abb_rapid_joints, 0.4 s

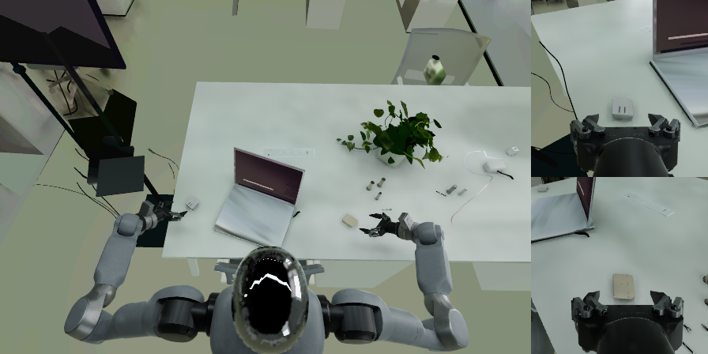R joints -72 29 31 76 22 -9 -64, 449 -450 92, 46 55 -70, 76 -65 0, 86. L joints 81 -29 -32 -86 -37 23 37, 510 412 90, 62 -41 -67, -54 -84 1, 87. Camera -95 12 1377, 52 0 -86, 2 -100 1
T_ROB_R: MoveAbsJ [-71.6,28.9,30.9,75.7,22.2,-8.6,-63.8], vmax, fine, tool0;
T_ROB_R: g_MoveTo 85.9;
T_ROB_L: MoveAbsJ [80.5,-28.6,-31.9,-86.1,-37.4,22.8,37.2], vmax, fine, tool0;
T_ROB_L: g_MoveTo 87.1;

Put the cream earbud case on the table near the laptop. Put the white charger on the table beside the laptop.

T_ROB_R: MoveAbsJ [-70.2,29.8,29.8,75.0,21.3,-8.4,-63.7], vmax, fine, tool0;
T_ROB_R: g_MoveTo 85.4;
T_ROB_L: MoveAbsJ [78.3,-29.3,-29.9,-85.0,-36.4,22.7,37.2], vmax, fine, tool0;
T_ROB_L: g_MoveTo 86.0;
